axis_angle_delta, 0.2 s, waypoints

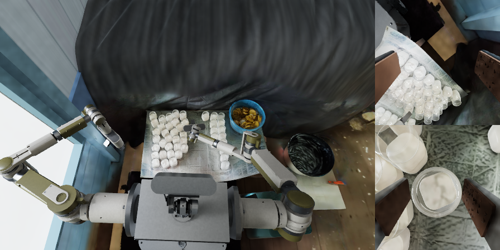R 605 -39 75, 42 7 -90, 16 -99 0, 59. L 369 410 319, -2 1 -100, 64 77 0, 84. Camera -33 0 1461, 43 0 -90, 3 -100 2

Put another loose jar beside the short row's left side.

right position: 0.0 0.0 0.0; gripper: 3.4
left gripper: 8.3
